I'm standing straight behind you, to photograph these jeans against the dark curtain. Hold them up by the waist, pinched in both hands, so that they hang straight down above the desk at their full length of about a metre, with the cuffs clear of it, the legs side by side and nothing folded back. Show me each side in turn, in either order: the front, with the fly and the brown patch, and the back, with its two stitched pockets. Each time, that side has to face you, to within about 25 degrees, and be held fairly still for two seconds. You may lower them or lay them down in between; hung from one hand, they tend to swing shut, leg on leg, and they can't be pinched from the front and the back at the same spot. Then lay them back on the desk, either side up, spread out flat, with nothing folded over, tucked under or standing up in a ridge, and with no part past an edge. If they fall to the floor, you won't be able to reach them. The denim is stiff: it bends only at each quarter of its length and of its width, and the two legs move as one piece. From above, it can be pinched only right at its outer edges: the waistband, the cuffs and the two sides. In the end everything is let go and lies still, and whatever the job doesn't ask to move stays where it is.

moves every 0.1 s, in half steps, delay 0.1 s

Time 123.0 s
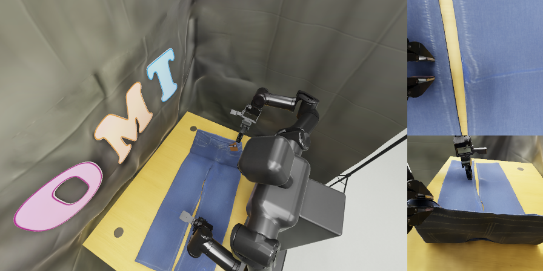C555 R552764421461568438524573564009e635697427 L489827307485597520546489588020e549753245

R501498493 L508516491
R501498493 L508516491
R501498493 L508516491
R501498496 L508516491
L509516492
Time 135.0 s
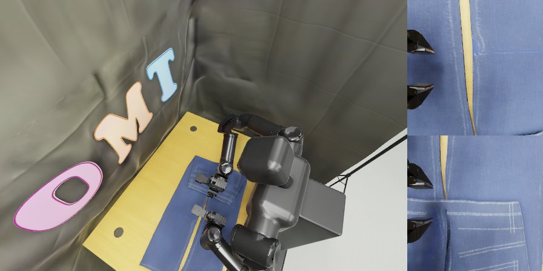C555 R506814355485599505537501593043e544709416 L509814312488598513542493590043e554750239

R377496554497508510500 L575502594e511512549
R389498548498506509500 L581506599500500497500
R405504538501504506500 L587510604
R419508534 L586516603e509508557
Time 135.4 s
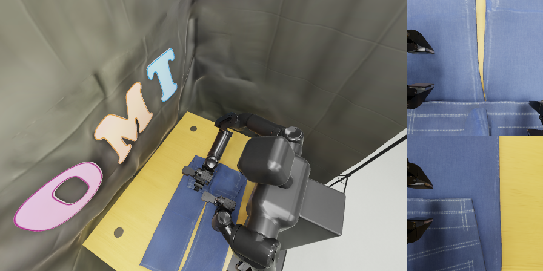C555 R483816366481598503540505592043e541707413 L525816333489599511539494592043e559753251

R444522521 L562528573e486508533
R463534516e498532475 L536540541
R484540507e504538480 L513544516
R490538502 L508538506
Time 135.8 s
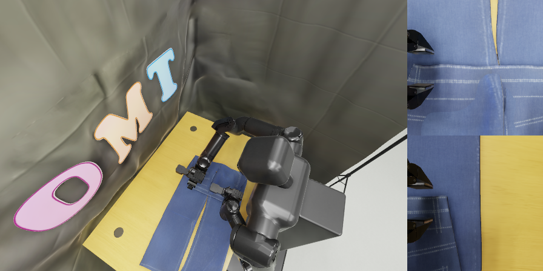C555 R476821369480598504540504592043e538710408 L534822343490599512540493592043e558754257

R490526499 L500528500e464506490
R493516502 L500520500e459506487
R493506502 L497512497
R495502503 L498506496
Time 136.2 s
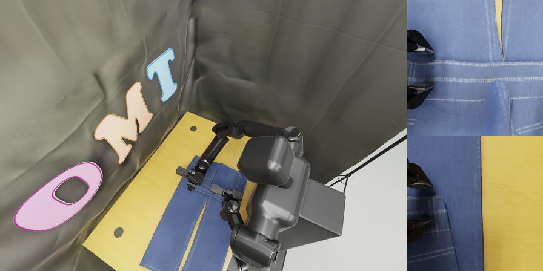C555 R476826368480598504540505591044e538714405 L534826344490599512540493591043e554755257

R495502503 L499506494
R495500503 L499506494
R495500503 L499506494
R495500503 L499504494
R495500503 L498504496
R495500503 L498504496
R495500503 L499506494
R495500503 L499506494
R495500503 L499504494
R495500503 L499504494
R495500503 L499506494
R495500503500500503460 L499506494498500499460
R495500503500500503460 L499504494498500499460
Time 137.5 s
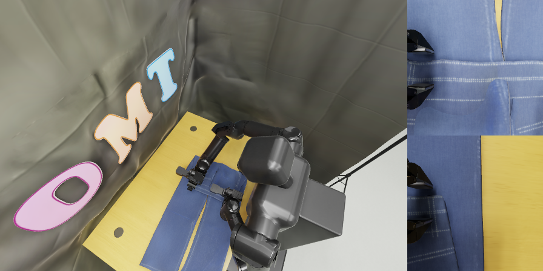C555 R476826369480598504540504591038e538714405 L534826344490599513540492591038e553755257

R494500501499500502467 L499506492497500500468
R498502512502502501485 L501508493497500500476
R499500507502502501491 L502510494497500500484
R500500503500502500491 L504508495498502499491
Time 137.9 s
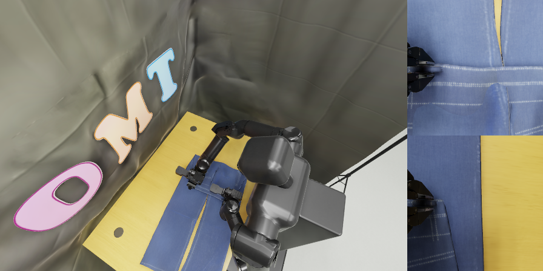C555 R475825368479598504540505592009e538714405 L534826344490599512539493592009e553755257

R499500504500500500491 L504506495498502499491
L504506495500500500491
L504506495
L504506495
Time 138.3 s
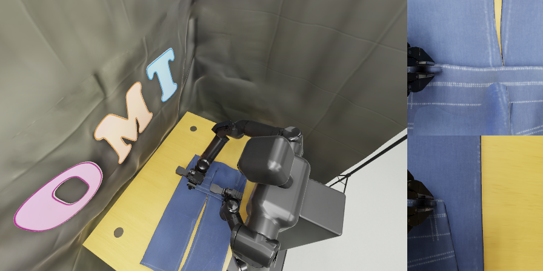C555 R475825368479598504540505592009e538714405 L534826344490599512540493592009e553755257

L504506495
L504506495
L504506495
L504506495
L504506495
L504506495
L504506495
L504506495
L504506495
L504506495
L504506495
R495486493497502503491 L499492486504502495491
R493472486493504505491 L495478478511504493491
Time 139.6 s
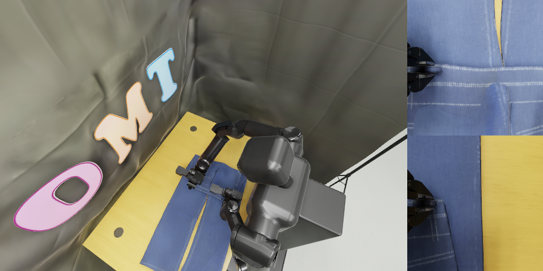C555 R475825369479598503540505591009e539713406 L534826344490599513540491591009e553754255

R482442469485504508491 L485452459519506490491
R472416456478504510491 L474426450529506487491e462476398
R463398448476506514491 L466412441533506486491e454464383
R461390447474508515491e520480535 L465404439536508485491
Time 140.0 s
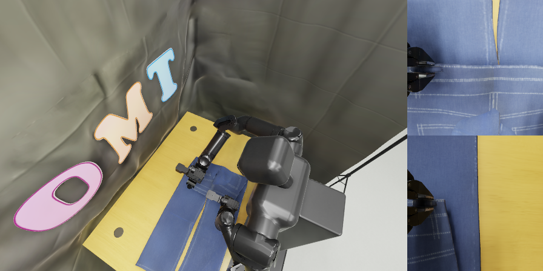C555 R474815364475597494543516589009e541710412 L531814336501595530541472587009e547751240

R460386445473508517491e521484534 L463400441537508484491
R458384447472510518491 L462398440534508484491
R457380451472510518491 L459398440533510483491
R453376456471510520491 L457396443534512481491
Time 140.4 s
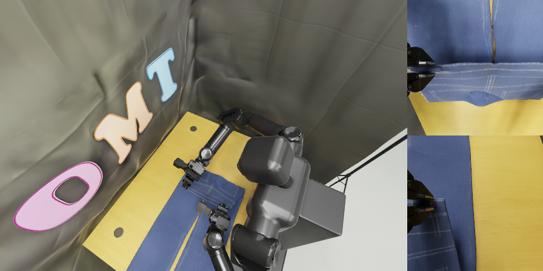C555 R468794355466592480547535581009e545706418 L523793325516582555540444573009e537738218

R448372462472512521491 L450394448533512483491
R448370469472514521491 L446394450530514483491
R445368478474514522491 L442396454525514482491
R445366485475516524491 L438394459524514484491
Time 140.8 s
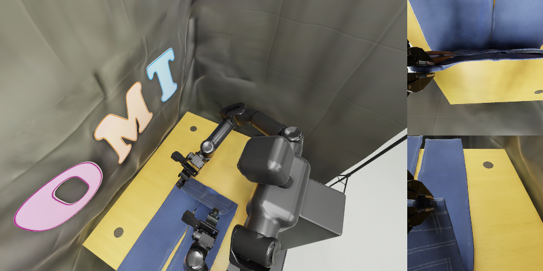C555 R460772349454582467548555568009e549703423 L514769315533563571536422552009e525722205

R444366492475516524491 L437392466522514487491
R444364495476516522491 L436390467519514487491
R447362495479516522491 L438390469513514490491
R450362495481516523491 L442388470508514494491e426400498
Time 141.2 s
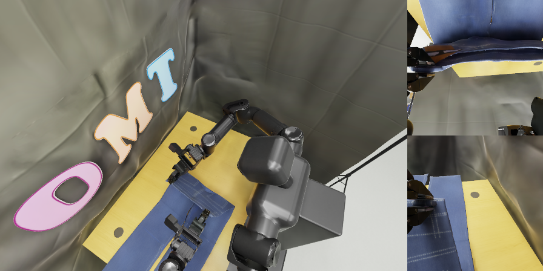C555 R450746347439568460546572551009e550700425 L500743307548545575530411534009e510706203

R454360493482514521491 L448386469503514500491e436384499
R456360490483512520491 L453386466499512502491
R462358486486512520491 L459382465494512508491
R466356487487512518491 L463382466490512512491
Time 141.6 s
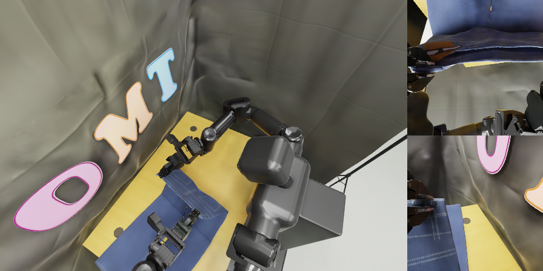C555 R444724345429557458542581540009e548696425 L491722302554545572532411532009e499688204

R472360490489512517491 L469386472486510517491
R478364495490512515491 L474390475482510521491
R486376498491510514491 L481400479481510523491
R489384501491510514491 L484410484481508526491
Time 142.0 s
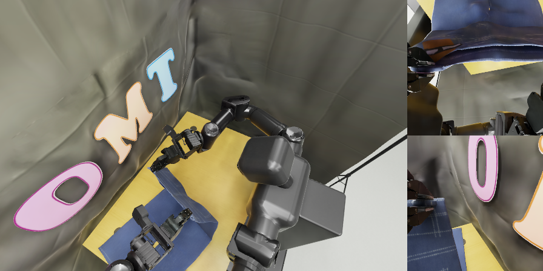C555 R440701342422549460538587532009e544691422 L484700296552558563544419538009e496664209

R495392503491508514491e486492488 L488412483476508529491e564316561
R498396506491508514491e488496490 L493414486474508531491e574340570
R500400513493510512491 L495416493474508531491
R503402515494512510491 L497420497476508532491
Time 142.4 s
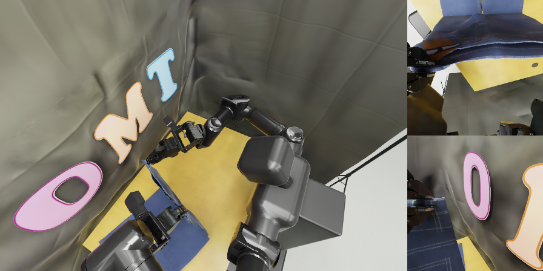C555 R440683343418542462534590526009e542688421 L481683294542576550561436546009e506631221

R505398522493512512491 L497420500476510535491
R508398525493512512491e492482494 L496420502476512535491
R510400529493514512491e492482494 L495422506476512535491
R510402532491516514491 L495424509476512535491e560458556
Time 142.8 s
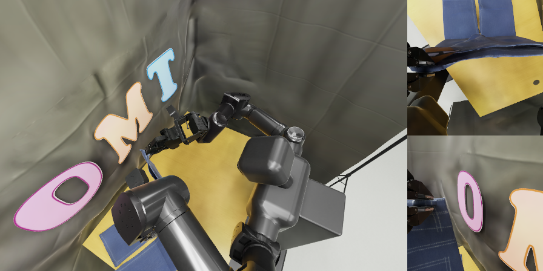C555 R442665346413536467531593520009e540682420 L478664294521593530579466550009e521614236

R513400534494518513491 L494424510479514535491e558468549
R515398538494520513491 L491426511481514536491
R517396543494520513491 L486424514483516536491
R518396544494522513491 L484422516485518534491
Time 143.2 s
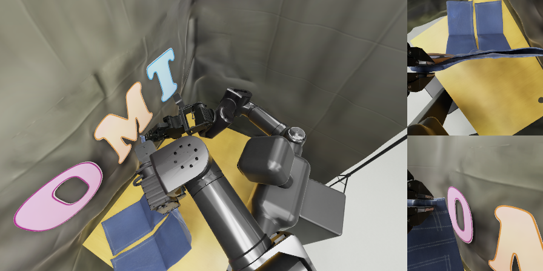C555 R445651351408532475529595515009e540676419 L476650296501599517589492545009e531609245

R520396548494524513491 L480422517485520534491e552486544
R521396549494524513491 L476422519487520534491e545490537
R526398550497526513491 L473422519489520535491
R529398550497528513491 L474422522492522535491
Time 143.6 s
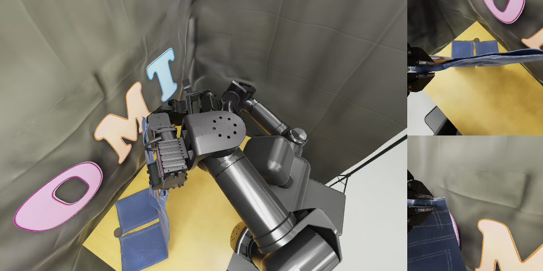C555 R449634359404527489526596509009e541665418 L471634300478597508594519530009e539606252

R530400554497528510491 L473422529493522533491
R533402554497528510491 L472424531495524535491
R536404556498528509491 L472426537495524535491e483502496
R539406556499528507491e549412489 L475428539499524533491e476502491
